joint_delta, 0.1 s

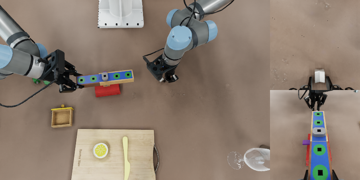R joints 46 -62 71 -18 138 -11, 499 -180 99, -7 64 -76, 99 11 0, 49. L joints -34 -121 -89 -102 -113 -9, 448 199 15, 0 0 -100, -83 -55 0, 33. Camera 848 10 803, -39 5 -92, 5 100 4

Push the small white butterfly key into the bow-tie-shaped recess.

R500500500500500500459 L500499500500501499497
